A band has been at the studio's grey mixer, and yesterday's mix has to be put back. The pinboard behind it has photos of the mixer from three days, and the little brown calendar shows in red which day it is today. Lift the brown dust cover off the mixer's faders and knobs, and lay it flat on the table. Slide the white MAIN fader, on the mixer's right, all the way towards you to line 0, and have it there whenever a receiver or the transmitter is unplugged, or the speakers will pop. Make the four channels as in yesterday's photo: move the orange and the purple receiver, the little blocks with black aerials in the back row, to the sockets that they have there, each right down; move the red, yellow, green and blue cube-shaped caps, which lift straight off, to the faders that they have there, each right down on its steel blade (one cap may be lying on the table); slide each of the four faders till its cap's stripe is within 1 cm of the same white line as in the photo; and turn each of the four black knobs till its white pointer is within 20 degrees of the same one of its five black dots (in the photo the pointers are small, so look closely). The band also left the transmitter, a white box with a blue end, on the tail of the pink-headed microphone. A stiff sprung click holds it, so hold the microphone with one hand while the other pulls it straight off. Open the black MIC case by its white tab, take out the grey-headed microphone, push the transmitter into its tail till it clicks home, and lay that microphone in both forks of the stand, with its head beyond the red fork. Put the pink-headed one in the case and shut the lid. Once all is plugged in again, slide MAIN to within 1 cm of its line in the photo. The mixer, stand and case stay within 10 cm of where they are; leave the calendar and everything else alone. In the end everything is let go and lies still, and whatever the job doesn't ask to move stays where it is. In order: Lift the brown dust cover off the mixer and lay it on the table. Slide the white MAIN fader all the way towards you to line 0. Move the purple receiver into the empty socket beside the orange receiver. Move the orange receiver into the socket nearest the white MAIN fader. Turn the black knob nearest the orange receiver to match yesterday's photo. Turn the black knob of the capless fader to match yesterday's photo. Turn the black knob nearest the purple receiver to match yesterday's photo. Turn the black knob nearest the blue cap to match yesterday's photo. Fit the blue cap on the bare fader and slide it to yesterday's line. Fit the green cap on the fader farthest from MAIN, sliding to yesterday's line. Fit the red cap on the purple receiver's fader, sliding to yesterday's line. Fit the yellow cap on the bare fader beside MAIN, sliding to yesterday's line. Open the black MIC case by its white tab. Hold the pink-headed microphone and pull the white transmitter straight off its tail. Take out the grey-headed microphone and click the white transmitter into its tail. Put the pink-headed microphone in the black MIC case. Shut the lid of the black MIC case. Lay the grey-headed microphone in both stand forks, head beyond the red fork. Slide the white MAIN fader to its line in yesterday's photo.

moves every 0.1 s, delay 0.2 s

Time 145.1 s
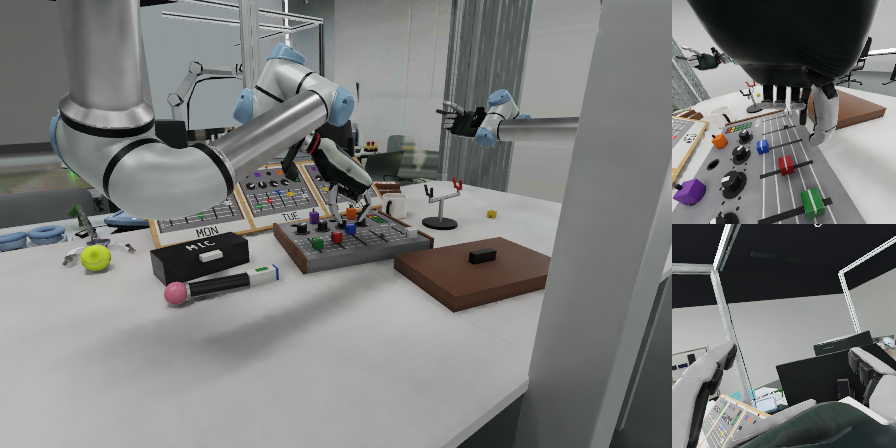C517 R618498676408462508497527596094 L512562467500600500592500540044

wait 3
R500496500
R500492500
R500489500
R499489500
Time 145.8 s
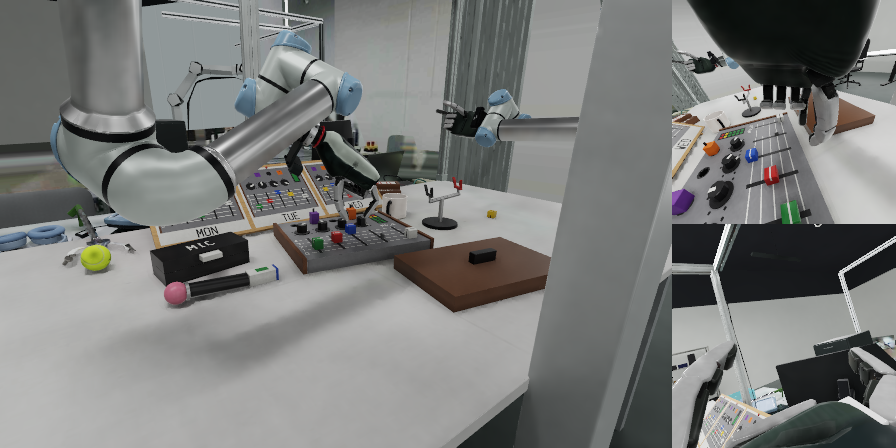C517 R618497676408462508497527596094 L513562466500600500592500540044

R499492500
R499496500
hold
hold
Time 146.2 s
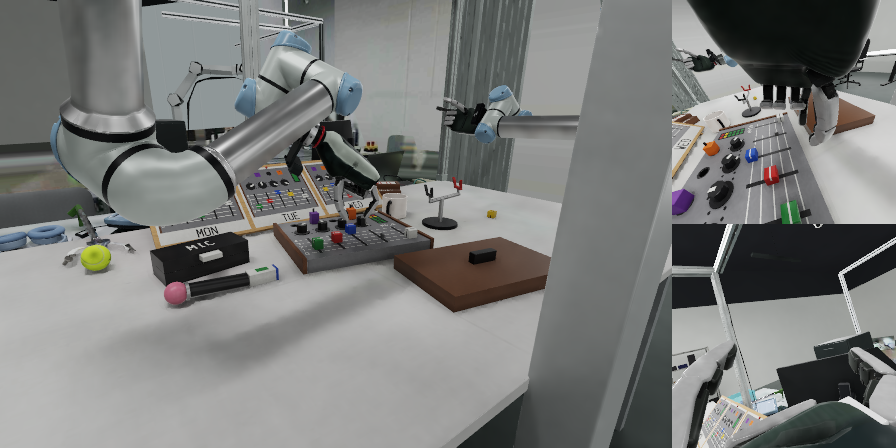C517 R618494676408462508497527596094 L513562466500600500592500540044

hold
R499502500
R497510498498501498500
R494523496496502496500
R491537493493503493500
R490549490492504491500
R489559485490505488500
